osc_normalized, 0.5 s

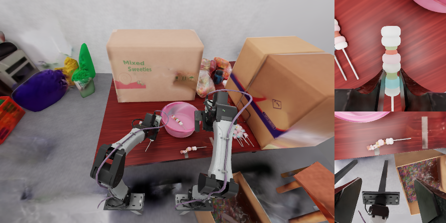R 282 -235 303, 47 1 -88, 0 -100 -2, 87. L 367 53 87, 53 -23 -82, -39 -92 1, 21. Camera -104 -23 889, 65 -1 -76, 1 -100 2

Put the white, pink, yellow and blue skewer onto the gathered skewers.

[0.000, 0.000, 0.000, 0.000, 0.000, 0.000, -1.00, 0.253, 0.239, 0.029, -0.005, -0.002, 0.225, 0.55]
